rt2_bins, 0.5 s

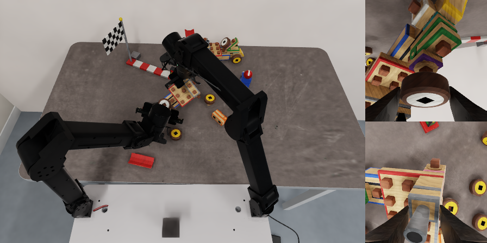R 439 -51 189, 40 -2 -92, 55 -79 25, 32. L 354 32 136, 88 -15 -45, 23 97 12, 51. Camera -142 -32 836, 52 -1 -86, 0 -100 1

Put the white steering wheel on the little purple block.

0 128 128 128 128 128 128 255 128 128 127 128 128 128 226
